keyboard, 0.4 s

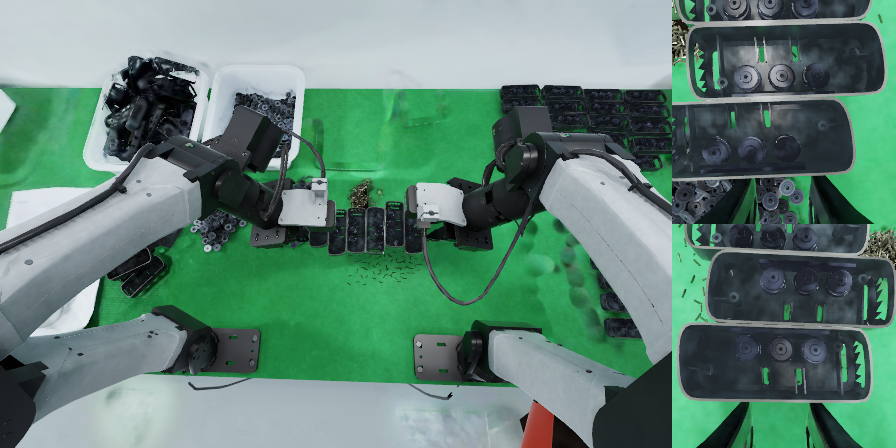R 141 524 187, -47 88 4, 1 -4 100, 27. L -72 532 192, 45 89 0, -5 2 -100, 28. Camera 604, -3 93 35, 100 3 0

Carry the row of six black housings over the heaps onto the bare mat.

R> a24 r1 s48 k1 j1 x1 L> a27 f1 s49 k1 q1 x1
